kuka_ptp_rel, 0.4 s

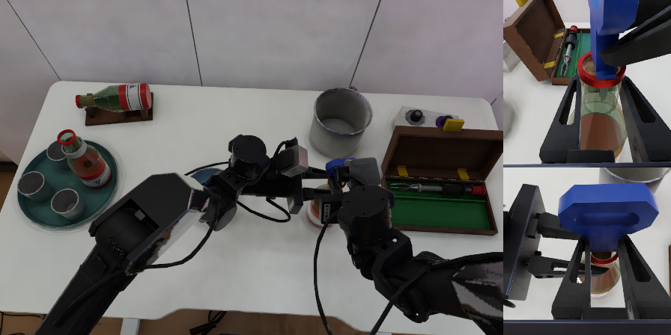R joints 38 104 -31 -42 -26 14, 353 -152 197, 89 12 -45, 14 -99 3, 23. L joints -41 149 -82 -59 -47 6, 363 -145 156, 4 -99 -11, -100 -3 -1, 32. Camera 52 -4 790, 48 2 -88, 4 -100 0

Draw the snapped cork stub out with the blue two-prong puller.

R: PTP_REL {A1 0.04, A2 -3.64, A3 -4.49, A4 8.72, A5 -0.25, A6 0.02}
R: GRIP(0.0)
L: PTP_REL {A1 0.00, A2 0.25, A3 0.07, A4 -1.01, A5 -0.23, A6 -0.39}
L: GRIP(0.0)
